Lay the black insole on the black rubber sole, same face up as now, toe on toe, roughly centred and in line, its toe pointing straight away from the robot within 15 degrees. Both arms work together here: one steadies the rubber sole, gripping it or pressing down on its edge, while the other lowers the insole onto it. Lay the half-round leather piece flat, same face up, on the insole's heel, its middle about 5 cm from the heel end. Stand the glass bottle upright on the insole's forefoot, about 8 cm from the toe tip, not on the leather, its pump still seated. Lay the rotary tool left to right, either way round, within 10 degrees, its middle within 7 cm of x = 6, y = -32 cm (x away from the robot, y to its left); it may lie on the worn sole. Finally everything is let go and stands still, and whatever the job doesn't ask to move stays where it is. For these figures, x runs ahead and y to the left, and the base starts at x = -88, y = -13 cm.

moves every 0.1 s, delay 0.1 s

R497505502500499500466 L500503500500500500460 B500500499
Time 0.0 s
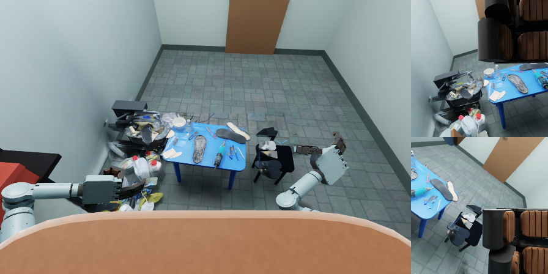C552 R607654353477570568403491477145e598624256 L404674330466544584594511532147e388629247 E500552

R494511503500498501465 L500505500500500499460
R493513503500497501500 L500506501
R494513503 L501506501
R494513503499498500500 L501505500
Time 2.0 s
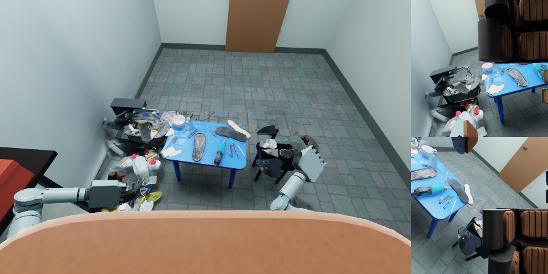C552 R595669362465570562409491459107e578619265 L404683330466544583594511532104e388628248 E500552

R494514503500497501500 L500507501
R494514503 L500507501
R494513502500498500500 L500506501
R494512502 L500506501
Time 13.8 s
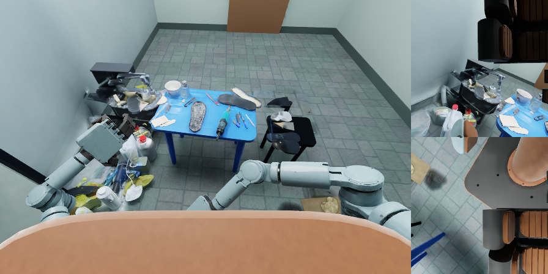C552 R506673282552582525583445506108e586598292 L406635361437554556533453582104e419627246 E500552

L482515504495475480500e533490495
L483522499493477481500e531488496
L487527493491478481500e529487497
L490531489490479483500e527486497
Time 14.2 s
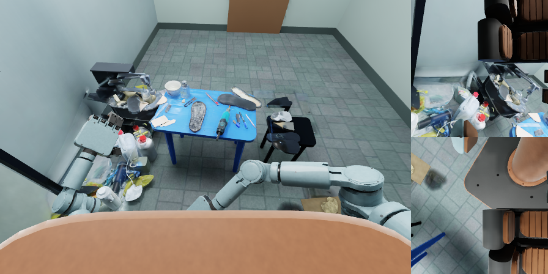C552 R506673282552582525583445506108e586598292 L398644361441577525486460591104e432622244 E500552

L496533486490482483500e525486498
L500533484490484484500e522487499
L504531483490487486500e519487499
L507526484491490488500e516489499
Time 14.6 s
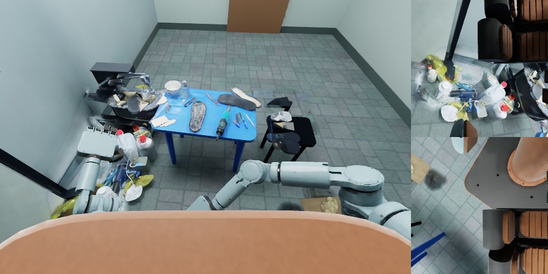C552 R506673282552582525583445506109e586598292 L396658354457590499457481588104e442617243 E500552

L507521486492492491500e512491499
L507516490494494493500e509493500
L504509494497496496500e505496500
L502502499e502499500
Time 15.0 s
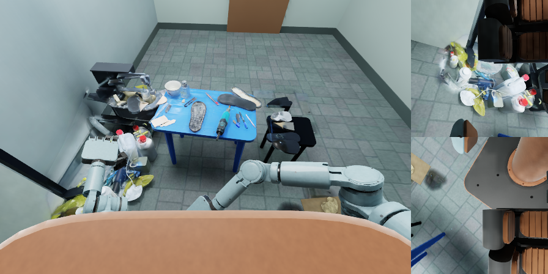C552 R506673282552582525583445506109e586598292 L399665349468594487447494584104e446613243 E500552

hold
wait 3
B505500494
B510501488
B515501484
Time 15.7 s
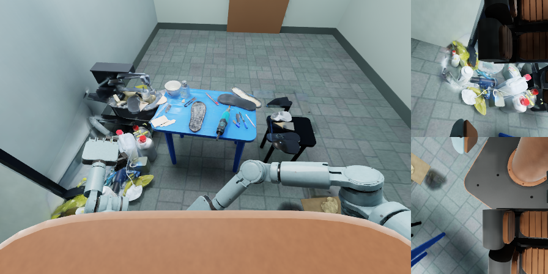C552 R506673282552581525583445506109e586598292 L399665349468594486446494584104e446613243 E500552

B518501481
B519501480
B519501480
B519501480
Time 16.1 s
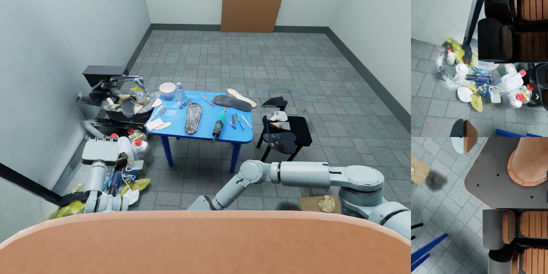C552 R506673282552582525583445506109e586598292 L399665349468594486446494584104e446613243 E500552

B519501479
B518501479
B518501479
B518501479
